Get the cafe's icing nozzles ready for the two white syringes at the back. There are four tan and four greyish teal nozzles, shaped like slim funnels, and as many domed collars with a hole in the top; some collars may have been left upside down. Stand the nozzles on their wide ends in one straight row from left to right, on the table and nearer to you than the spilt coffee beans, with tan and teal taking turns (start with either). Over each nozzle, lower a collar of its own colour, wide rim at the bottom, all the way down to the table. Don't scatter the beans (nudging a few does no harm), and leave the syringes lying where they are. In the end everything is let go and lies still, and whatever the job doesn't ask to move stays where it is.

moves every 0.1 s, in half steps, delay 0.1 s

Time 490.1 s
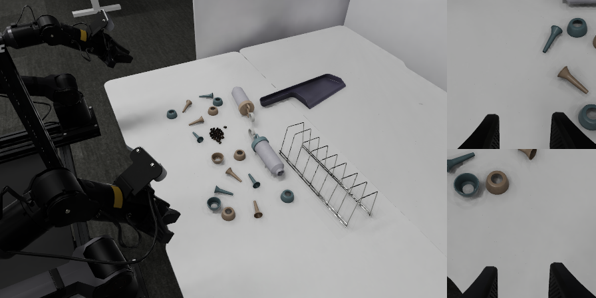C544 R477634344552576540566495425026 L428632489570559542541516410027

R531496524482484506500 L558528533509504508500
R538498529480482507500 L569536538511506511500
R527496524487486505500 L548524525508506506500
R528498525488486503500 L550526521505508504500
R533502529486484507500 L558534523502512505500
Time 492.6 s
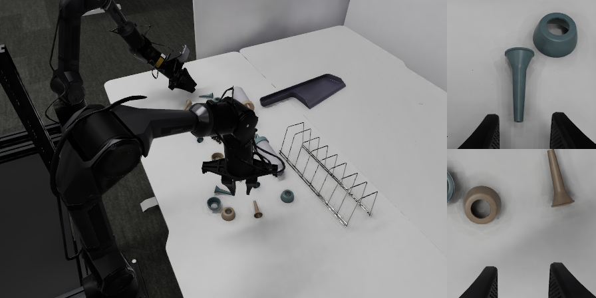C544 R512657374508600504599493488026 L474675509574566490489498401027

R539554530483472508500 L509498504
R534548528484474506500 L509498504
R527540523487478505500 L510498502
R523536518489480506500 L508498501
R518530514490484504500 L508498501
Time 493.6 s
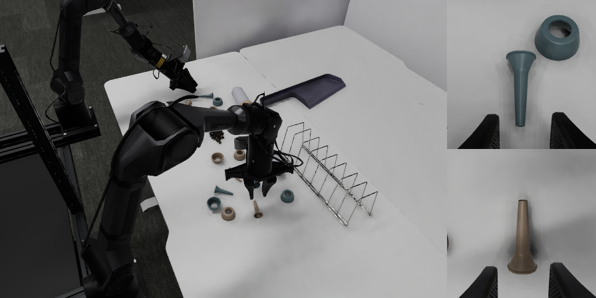C544 R523671383502600493599499512026 L475675509575566490489498401027

R506518502489498500500 L507498503
R503520503489500500500 L507498503
R502514501491500501500 L508498501
R500508500494500499500 L506498501
R501504498 L504498500
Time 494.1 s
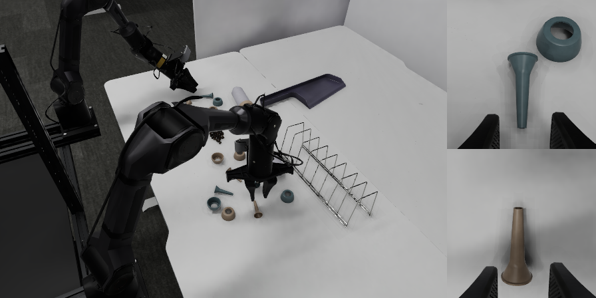C544 R524674384503599489599499514026 L475675510575566490489498401027

L504498500
L504498500
hold
hold
hold
hold
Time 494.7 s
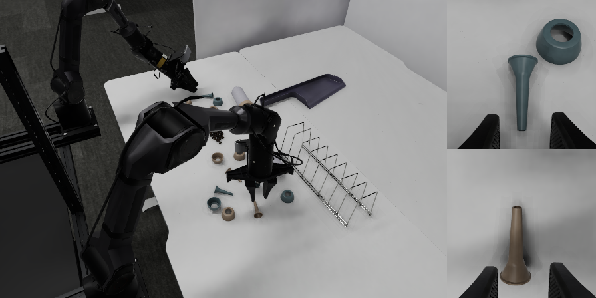C544 R524674383503599488599499514026 L476675510575566490489498401027

hold
hold
hold
R496516498493500501500 L513508499
R493530495485500500500 L527516498503502499500
R495526496487500501500 L522514499
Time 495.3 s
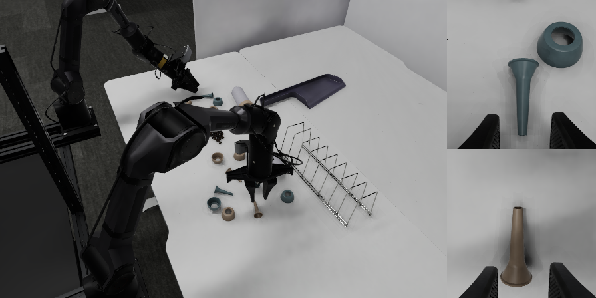C544 R524675383503599485599499514026 L477676510575565490489498401027

R497526497487500499500 L520518500
R499524497487500499500 L517520501
R499526497487502499500 L517520501
R499518497489502500500 L510514502
R501514498 L507514503
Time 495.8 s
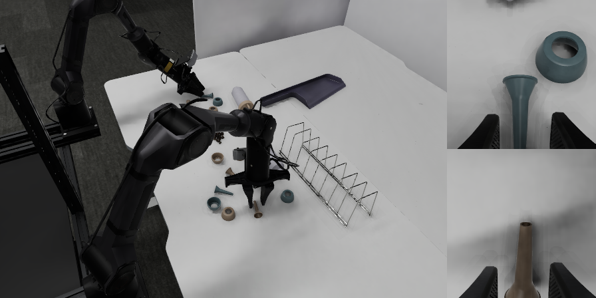C544 R523681383503597476599501514026 L481679509576564490488498401027

R501512498 L507514503
R501516498 L510516502
R500518500 L510516502
R500520500498498499500 L510516502
R502516501 L505512504
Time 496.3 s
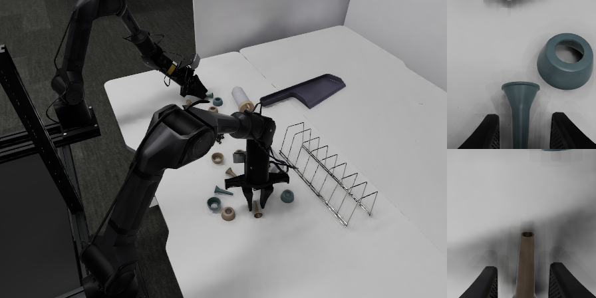C544 R523684382502596473599501513026 L484682508576564490488498401027

R502512501 L500508504
R501506503 L498504504
R501504503 L498504504
R501504503 L498504504
R501504503 L498502504
R501504503 L497502503
R501504503 L497502503
R501504503 L497502503
L497502503
L497502503
L497502503
hold
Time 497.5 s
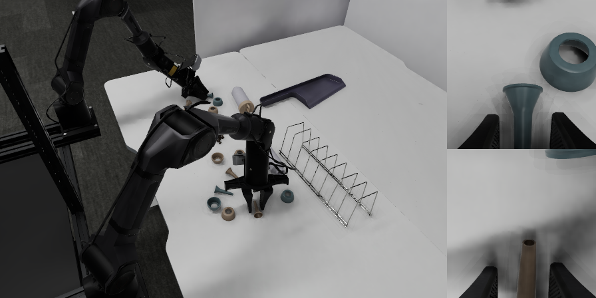C544 R523685382502596471599502514026 L485683509576565490488499401027

hold
hold
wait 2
R500502500503500499495 L500500500501500498495
R500502500502500501495 L500500500501500498495
R502502501501502498491 L500500500500500500491
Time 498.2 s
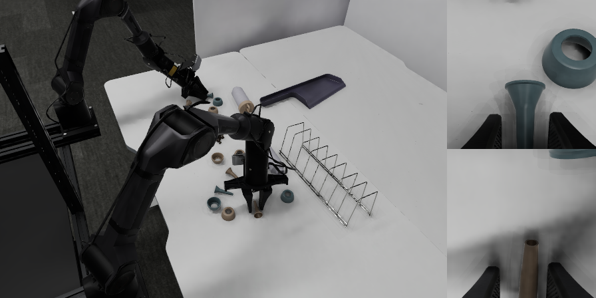C544 R522685382502596471599502514023 L485683509575565491488499401024

R502502501501502498491 L499500497498500499491
R502502501500502500491 L499500497498500499491
R503502499500500500493 L499500497500500500493
R503502499500500500495 L499500497500500500494
R503502499500500500495 L499500497498500499495
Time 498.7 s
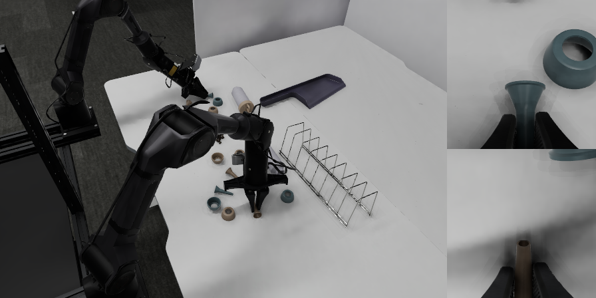C544 R522685382503596472599501513009 L485683509575565491488500401010

R503502499500500500495 L499500497498500499495
R503504499500500500495 L499500497498500499495
R502484501503500499506 L499482497500500500506
R498464504 L498462495502502501500
R482456527514498488500 L492462483513506505500
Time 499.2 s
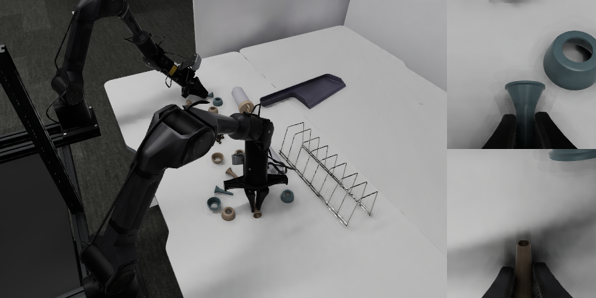C544 R522685382503596472599501514009 L485682509575565491488500401009

R465450550524496480500 L486472472524512510500
R465458552524496480500 L486488472521510511500
R461466560529496478500 L483496469527514514500
R461470562534496477500 L479496467530516515500
R471476547528498481500 L482496475525512513500
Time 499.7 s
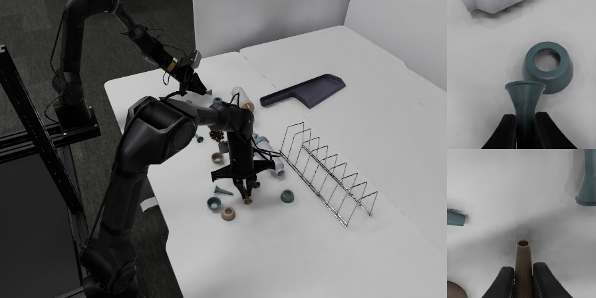C544 R516679390513598483598490516009 L484677506572570495482512402009

R470476555532496481500 L482496475525512513500
R464476559536496481500 L479494472529514513500
R456474568543494481500 L474494465534518517500
R453472575548492484500 L471494461536522518500
R453472575551490487500 L468494462536520518500
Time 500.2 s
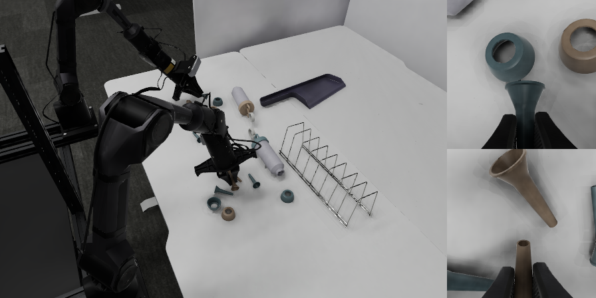C544 R507677402527596509595472515009 L480675498564577504466532412009

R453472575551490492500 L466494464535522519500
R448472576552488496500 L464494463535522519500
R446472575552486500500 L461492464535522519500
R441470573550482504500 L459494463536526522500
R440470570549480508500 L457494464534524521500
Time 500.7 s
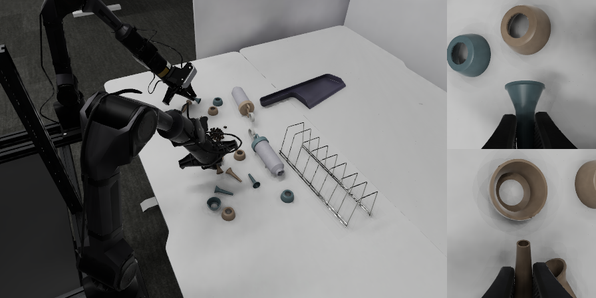C544 R496676416528586542593464512009 L474672490555582514447547430009

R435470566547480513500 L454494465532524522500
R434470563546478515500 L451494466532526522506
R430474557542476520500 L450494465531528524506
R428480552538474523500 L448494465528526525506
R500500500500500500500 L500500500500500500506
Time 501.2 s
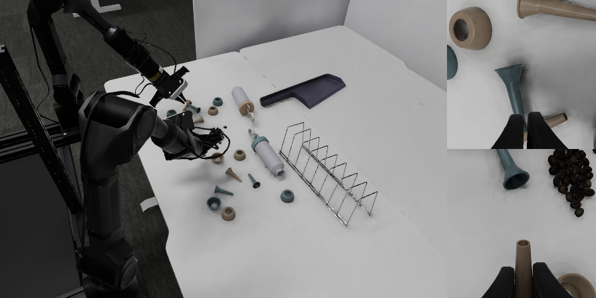C544 R482672428511571570594470516009 L466670482547585523428552454002

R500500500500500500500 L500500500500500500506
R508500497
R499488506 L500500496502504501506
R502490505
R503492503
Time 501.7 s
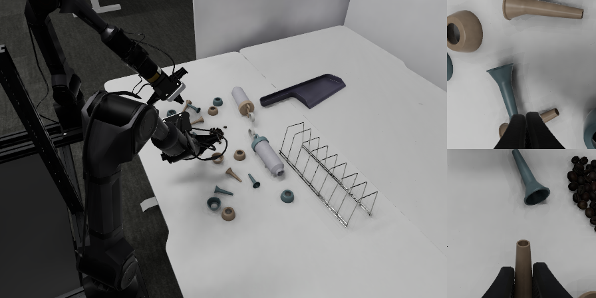C544 R480673429508570571594471518009 L466669481547585523427552457000

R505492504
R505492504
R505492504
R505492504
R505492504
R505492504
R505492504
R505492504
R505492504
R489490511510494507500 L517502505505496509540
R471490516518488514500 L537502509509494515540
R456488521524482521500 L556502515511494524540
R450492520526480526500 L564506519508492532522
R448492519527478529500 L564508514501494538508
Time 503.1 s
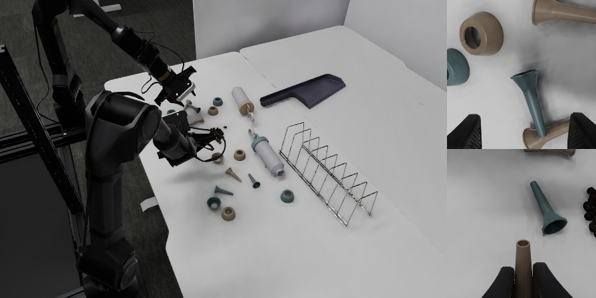C544 R475672432497562578595477522009 L473668484540587529424549457049

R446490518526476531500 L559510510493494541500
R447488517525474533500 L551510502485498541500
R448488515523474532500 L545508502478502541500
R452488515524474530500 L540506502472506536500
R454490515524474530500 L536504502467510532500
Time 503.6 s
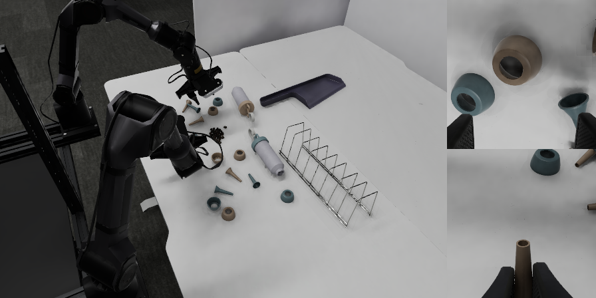C544 R463671435471545584593493536009 L486669486516596525416526453054

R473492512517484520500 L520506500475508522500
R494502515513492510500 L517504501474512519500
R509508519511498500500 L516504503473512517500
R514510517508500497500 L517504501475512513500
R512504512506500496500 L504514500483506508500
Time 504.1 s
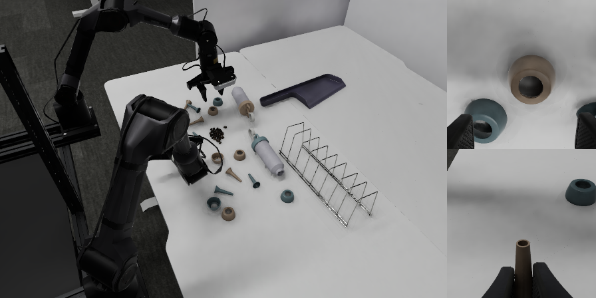C544 R458672438458533585590501544009 L492668487503600507411506455054

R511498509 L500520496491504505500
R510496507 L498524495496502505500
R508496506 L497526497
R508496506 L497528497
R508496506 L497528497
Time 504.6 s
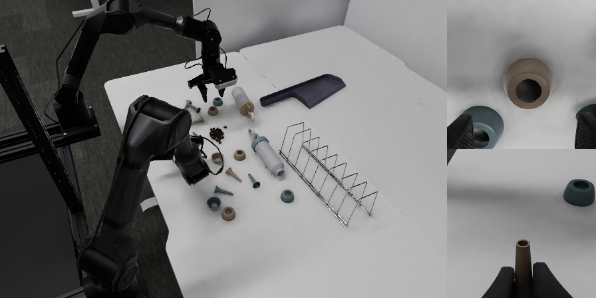C544 R458672438458532585590500545009 L492670487500600503410501456054

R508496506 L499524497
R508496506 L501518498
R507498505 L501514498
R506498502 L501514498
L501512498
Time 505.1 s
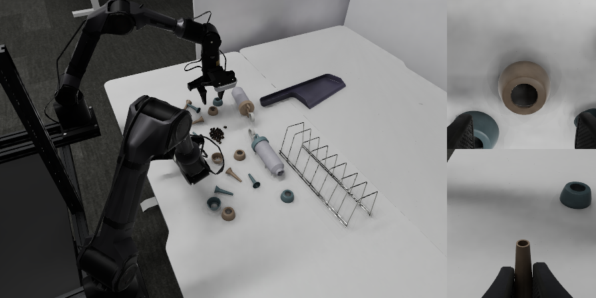C544 R459672439458532585590499544009 L491672487499600502410500456054

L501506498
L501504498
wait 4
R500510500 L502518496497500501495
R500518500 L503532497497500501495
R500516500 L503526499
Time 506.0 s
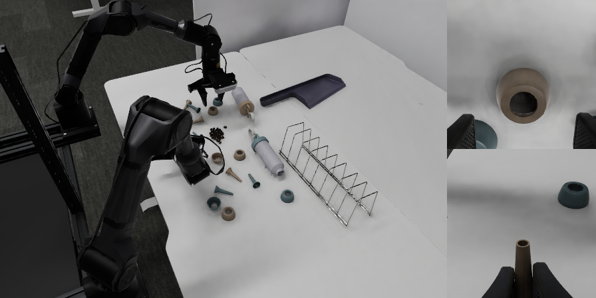C544 R459673439459531585590498544009 L492675486499600501410500456051

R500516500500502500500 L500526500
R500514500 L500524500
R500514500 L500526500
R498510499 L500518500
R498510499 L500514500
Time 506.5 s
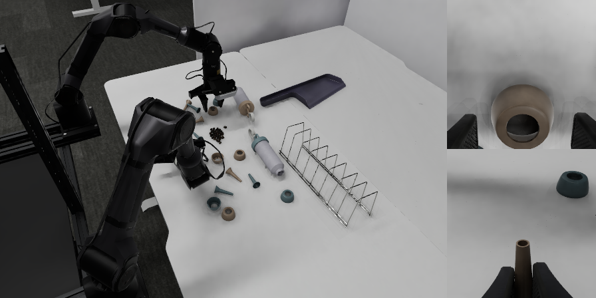C544 R460676439460531586590498543009 L492680486499600501410499456050

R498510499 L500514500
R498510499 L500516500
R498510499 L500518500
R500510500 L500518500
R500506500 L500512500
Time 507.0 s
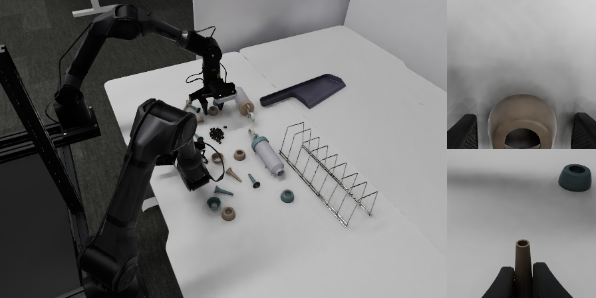C544 R460678439459531586590498543009 L492684486499600501410499456050

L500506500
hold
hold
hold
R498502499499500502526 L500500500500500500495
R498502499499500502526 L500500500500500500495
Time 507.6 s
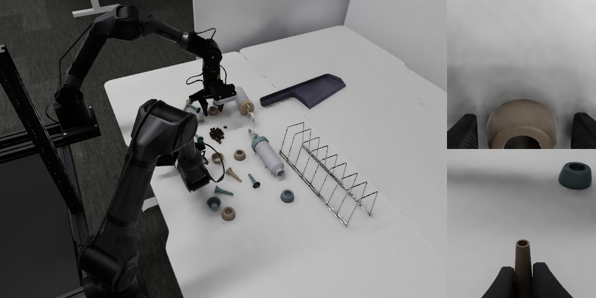C544 R460678439459531586590498543014 L492685486499600500410499456049

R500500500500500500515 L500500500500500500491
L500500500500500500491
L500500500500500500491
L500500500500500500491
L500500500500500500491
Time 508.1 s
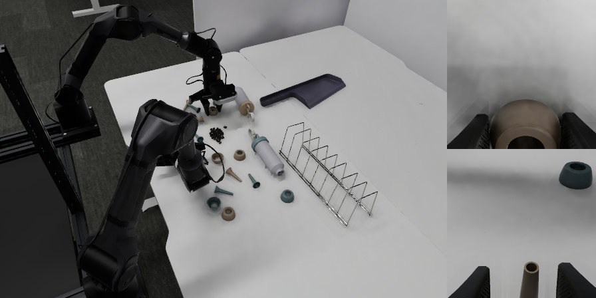C544 R460678439459531586590499543034 L492685486499600500410499456037

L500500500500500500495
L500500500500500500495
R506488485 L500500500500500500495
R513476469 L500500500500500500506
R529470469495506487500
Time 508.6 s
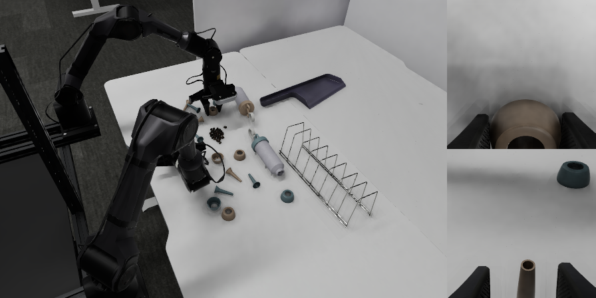C544 R460678439460531586590499543034 L492685486499600500410499456037

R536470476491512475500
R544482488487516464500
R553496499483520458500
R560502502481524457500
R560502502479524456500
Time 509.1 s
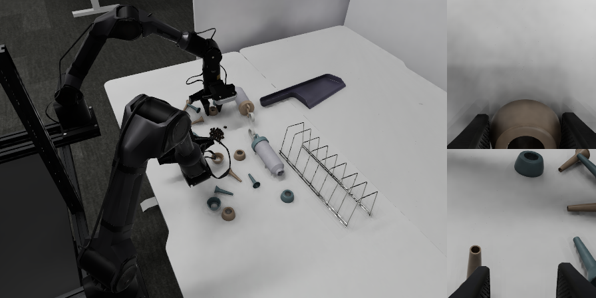C544 R471673436476542588592482534034 L492685486499600500410499456037

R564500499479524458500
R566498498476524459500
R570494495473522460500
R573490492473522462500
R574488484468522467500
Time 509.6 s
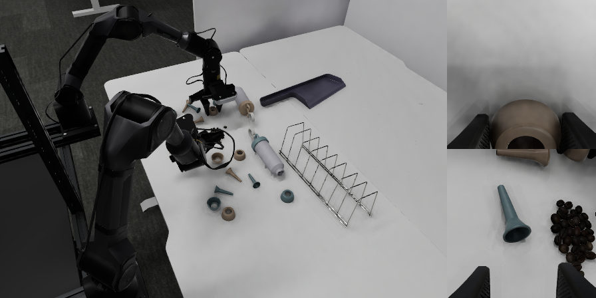C544 R485673435504558581589460524034 L492685486499600500410499456037

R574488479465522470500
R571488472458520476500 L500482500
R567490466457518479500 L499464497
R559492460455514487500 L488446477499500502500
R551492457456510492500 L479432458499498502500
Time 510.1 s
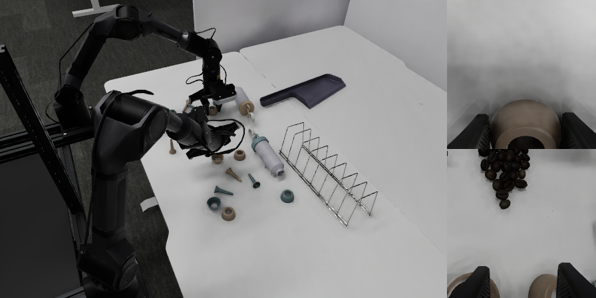C544 R500672431527574562583450524034 L491684486498600500410499457037

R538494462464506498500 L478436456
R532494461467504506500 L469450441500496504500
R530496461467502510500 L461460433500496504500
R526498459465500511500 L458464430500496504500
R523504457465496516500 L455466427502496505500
